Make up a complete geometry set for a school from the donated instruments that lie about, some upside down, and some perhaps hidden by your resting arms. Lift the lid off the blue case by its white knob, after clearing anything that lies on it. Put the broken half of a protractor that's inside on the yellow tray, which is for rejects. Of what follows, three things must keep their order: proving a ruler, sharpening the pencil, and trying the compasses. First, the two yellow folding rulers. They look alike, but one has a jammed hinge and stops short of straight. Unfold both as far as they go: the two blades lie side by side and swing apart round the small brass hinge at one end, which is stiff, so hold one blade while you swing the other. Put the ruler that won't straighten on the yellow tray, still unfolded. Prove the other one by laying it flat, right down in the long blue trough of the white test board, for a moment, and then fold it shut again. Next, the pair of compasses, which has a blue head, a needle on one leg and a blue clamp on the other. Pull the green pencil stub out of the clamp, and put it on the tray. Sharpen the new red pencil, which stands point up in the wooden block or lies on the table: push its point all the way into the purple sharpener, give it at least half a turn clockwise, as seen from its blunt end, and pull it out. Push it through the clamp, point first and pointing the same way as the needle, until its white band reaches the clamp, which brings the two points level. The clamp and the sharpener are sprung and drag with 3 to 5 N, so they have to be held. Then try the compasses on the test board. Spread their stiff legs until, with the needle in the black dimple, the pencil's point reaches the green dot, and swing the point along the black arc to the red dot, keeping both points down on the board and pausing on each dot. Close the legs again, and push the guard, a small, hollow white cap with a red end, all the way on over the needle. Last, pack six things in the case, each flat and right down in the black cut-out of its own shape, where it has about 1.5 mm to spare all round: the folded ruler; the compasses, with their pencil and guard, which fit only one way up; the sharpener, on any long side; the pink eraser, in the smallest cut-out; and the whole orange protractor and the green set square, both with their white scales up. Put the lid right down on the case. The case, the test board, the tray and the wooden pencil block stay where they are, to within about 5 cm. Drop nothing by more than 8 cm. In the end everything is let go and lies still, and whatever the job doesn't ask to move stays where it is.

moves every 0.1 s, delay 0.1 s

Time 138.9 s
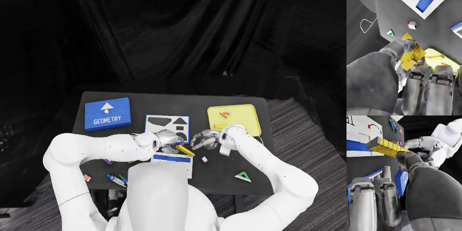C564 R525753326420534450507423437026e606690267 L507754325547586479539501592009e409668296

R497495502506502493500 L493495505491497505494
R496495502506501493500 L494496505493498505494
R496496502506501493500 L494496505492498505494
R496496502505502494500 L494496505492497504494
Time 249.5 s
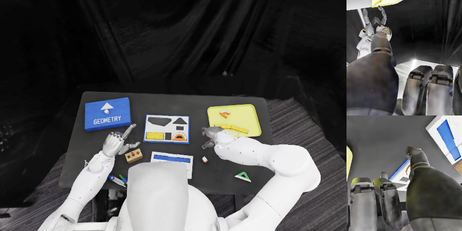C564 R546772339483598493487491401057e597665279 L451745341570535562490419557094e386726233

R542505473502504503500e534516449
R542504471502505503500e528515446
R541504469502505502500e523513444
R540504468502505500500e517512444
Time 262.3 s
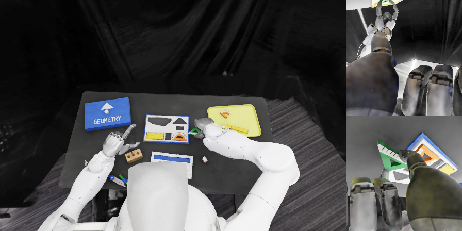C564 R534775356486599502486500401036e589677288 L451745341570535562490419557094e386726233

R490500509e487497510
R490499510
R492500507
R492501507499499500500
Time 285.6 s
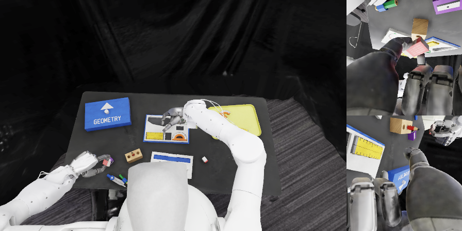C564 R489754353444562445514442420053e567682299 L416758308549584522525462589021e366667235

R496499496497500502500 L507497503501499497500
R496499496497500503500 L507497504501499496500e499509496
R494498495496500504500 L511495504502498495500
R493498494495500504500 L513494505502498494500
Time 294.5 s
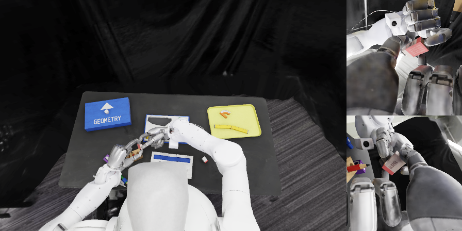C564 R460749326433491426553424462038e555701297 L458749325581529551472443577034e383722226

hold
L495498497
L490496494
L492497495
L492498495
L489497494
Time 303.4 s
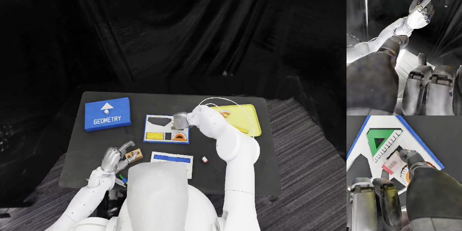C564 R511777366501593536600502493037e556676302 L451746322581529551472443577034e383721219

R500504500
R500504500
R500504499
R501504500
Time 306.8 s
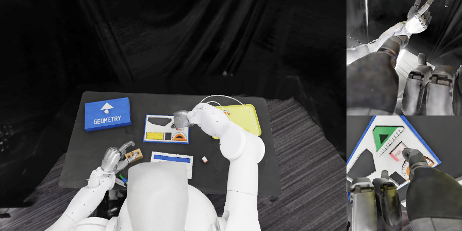C564 R511770366499593537600503494047e558671302 L451746322581529551472443577034e383721219

hold
hold
L500500500500500500524
L500500500500500500524
L500500500500500500511
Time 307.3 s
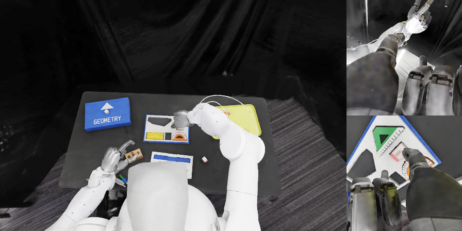C564 R511770366499593536600503494047e558671302 L451746322581529551472443577051e383721219

hold
hold
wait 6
L502502498499502502500e497497502
L507506493496507507500e490489506
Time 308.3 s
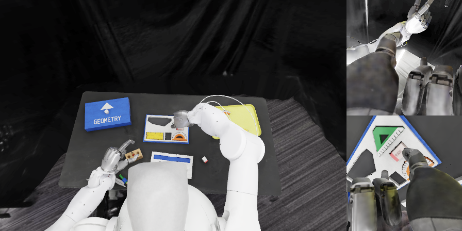C564 R511770366499593536600503494047e558671302 L452747321581529551473443577057e382720219

L511513486492512514500e482478512
L510520478489515521500e477467516
L503528471488517528500e475458519
L492534466487517533500e476451521
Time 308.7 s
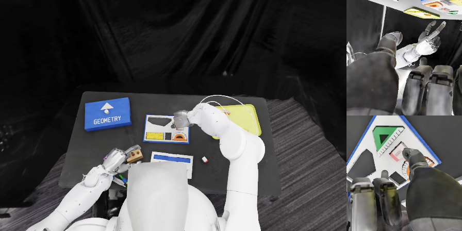C564 R511770366499593536600503494047e558671302 L456754313578555528503452588057e375709224

L479535464488514536500e480446520
L466533465490512537500e486445518
L457528469492510535500e491448516
L455520476494507531500e496455513
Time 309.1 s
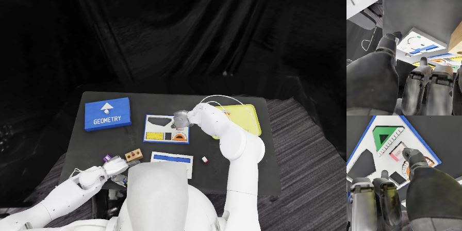C564 R511770366499593536600503494047e558671302 L446769297541591501540482590057e367687232

L461511484497505524500e499465508
L476505491499503514500e500479505
L491502496499501505500e500492502
hold
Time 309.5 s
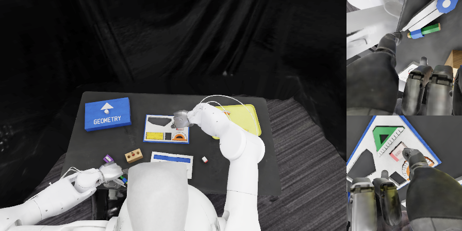C564 R511770366499593536600503494047e558671302 L433773291512599494549500587057e366674235

hold
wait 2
L499504499500500500495
L498508497500500500495
L499509497
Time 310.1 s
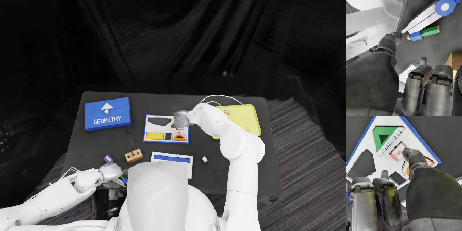C564 R511770366499593536600503494047e558671302 L432774290512599493549500587056e366675235

L499508498
L499507498
L499507498
L499506498
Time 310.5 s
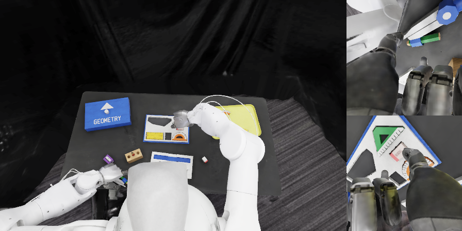C564 R511770366499593536600503494047e558671302 L431778289512599493549500587054e366677235

L499504499
L500504499
L500504500
L500504500
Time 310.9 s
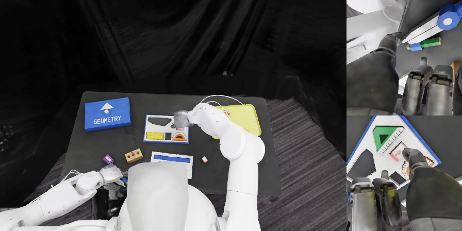C564 R511770366499593536600503494047e558671302 L431780289512599493549500587054e366679234

L500504500
L500504500
L500503499
L500503499
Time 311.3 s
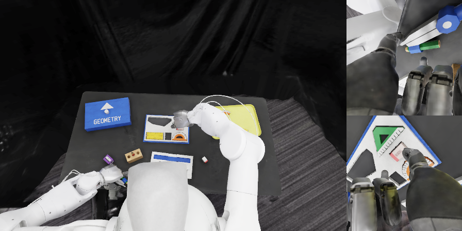C564 R511770366499593536600503494047e558671302 L431781289512599493549500587054e366681233

L500503500
L500503500
L500504500
L500503499
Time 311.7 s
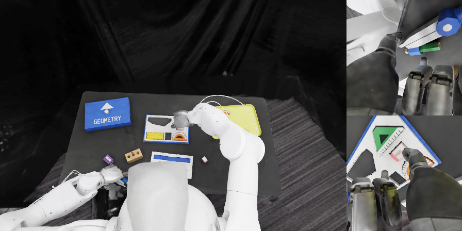C564 R511770366499593536600503494047e558671302 L431783289512599493549500587054e366683233

L501503499500500500490
L501503500500500501490
L501503500
L501502500
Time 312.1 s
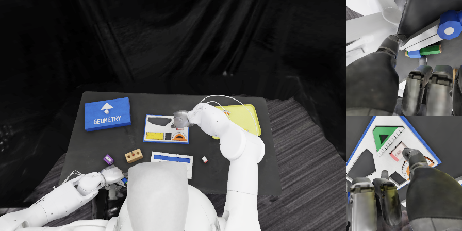C564 R511770366499593536600503494047e558671302 L431784289511599493549501587044e366684233

L500501500500500500487
L500500501500500500487
hold
hold
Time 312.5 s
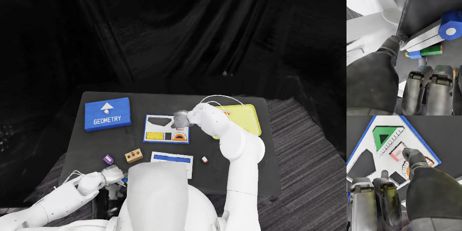C564 R511770366499593536600503494047e558670302 L432784289511599493549501587037e366685233

hold
L500500500500500500506
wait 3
R498496496495506500479 L500494500
R497492492490512501479 L500488500
R498494495494507501492 L500492500
R499497496496504500500 L500493500
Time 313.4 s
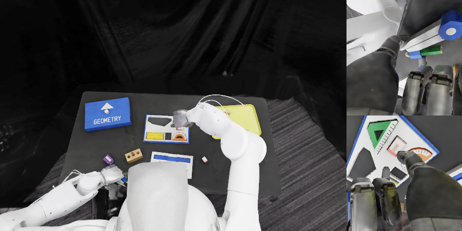C564 R510768364502596528599502484028e559669301 L432781289511599493549501587037e366681233

R498496495494507500500 L500488500
R497495495494507501500 L499486501
R498495496495506501500 L499487501
R499496496495506500500 L500487501
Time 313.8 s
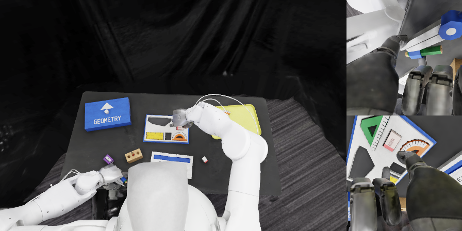C564 R509766362504598520597501475028e559668301 L432776288511599493549501587037e366675235

R498497496496505500500e496494500 L500487501
R498497496496505501500e496494500 L500486500
R498496497496505501500 L500486500
R499496497496505500500 L499487501
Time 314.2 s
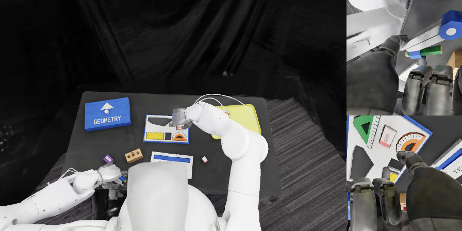C564 R509765360505599513594500467028e559666301 L432771289511599493549501587037e366668237

R499497498497503500500 L499491501
R499498497497503500500 L500490500
R498497496496505500500 L500487500
R498496497496505501500 L499486501
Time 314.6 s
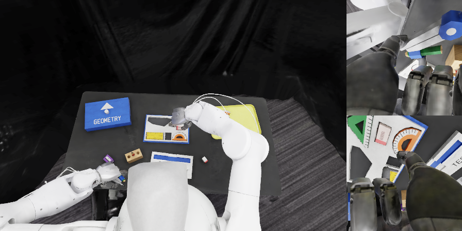C564 R508764359506600507592498461028e559665301 L432766289511599493549501587037e367662238

R499496497496505501500 L500486500
R499497496495505500500 L500486500
R499498497497503500500 L500490500
R497495495494507501500 L500497500e499501493
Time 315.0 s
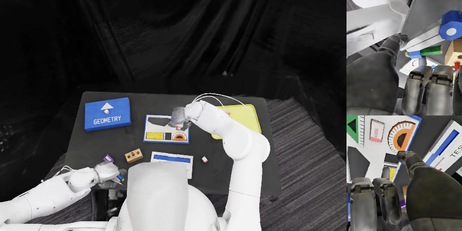C564 R508762357505600500589495455028e560664301 L431760289511599493549501587037e369656238

R496492492490512501500 Le497506493
R498495495494507501500
R498495495494507501500
R496492491490512501500
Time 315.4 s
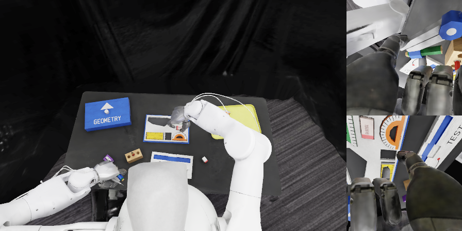C564 R506760354504599489583491444028e561663300 L432760289511599493549501587037e368656236

R497494495494508500500
R498495495494507500500
R496493492490512501500e509502498 Le498505494
R498495496494508501500e509504498 Le498505493
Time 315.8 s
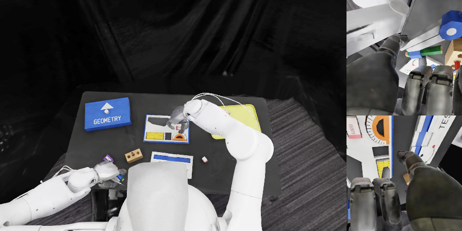C564 R505757351501597476573483434028e562662300 L432760289511599493549501587037e368656236

R498495495494507501500
R497493491490511501500
R498495495493508501500
R498495495494508501500
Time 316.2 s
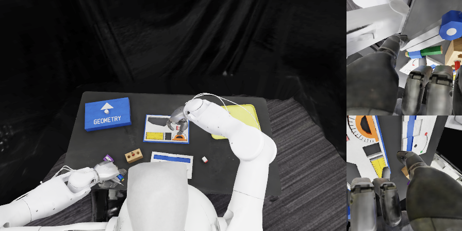C564 R504754348495593465564476427028e565662299 L432760289511599493549501587037e368657235

R496492492490512501500
R498495495494507500500
R498495495494507500500
R497492492490512501500e511504497
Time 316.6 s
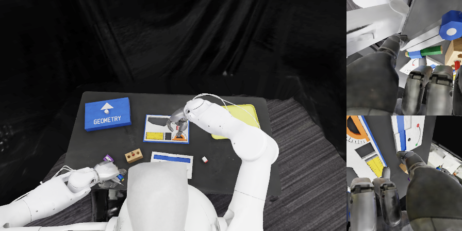C564 R503752345489589455554468423028e567662298 L432760289511599493549501587037e368658234

R498495495494507501500e510505497 Le499504495
R498496494494507501500 Le498505494
R496493491490512501500
R498495495494508500500
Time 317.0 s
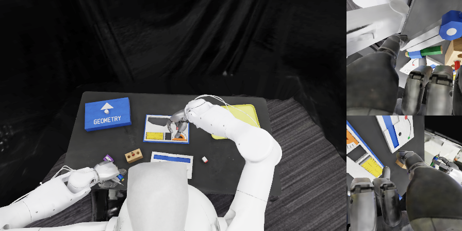C564 R501749342481582447543458420028e570663297 L432760289511599493549501587037e368659233

R499495495494507500500
R497492492490511501500
R498495495494507501500
R498495495494508501500
